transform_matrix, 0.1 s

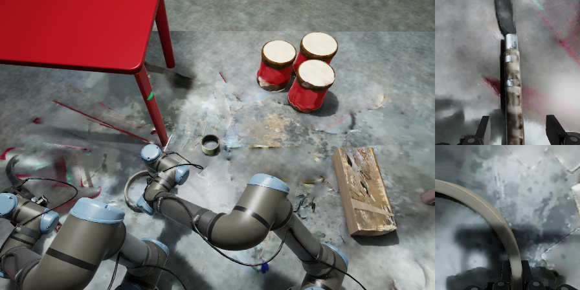R 485 275 22, 0 0 -100, 21 -98 0, 13. L 317 762 126, 22 26 -94, 77 -64 0, 60. Camera -4 -2 1260, 50 2 -87, 2 -100 -1
right matrix: 0.977 0.212 -0.002 0.485 0.212 -0.977 -0.002 0.275 -0.002 0.002 -1.000 0.022; gripper: 0.013
left matrix: 0.601 0.768 0.220 0.317 0.723 -0.640 0.258 0.762 0.339 0.004 -0.941 0.126; gripper: 0.060

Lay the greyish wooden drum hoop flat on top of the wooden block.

right matrix: 0.977 0.212 -0.003 0.485 0.212 -0.977 -0.004 0.275 -0.003 0.003 -1.000 0.026; gripper: 0.000
left matrix: 0.600 0.769 0.220 0.316 0.725 -0.639 0.256 0.762 0.337 0.006 -0.941 0.126
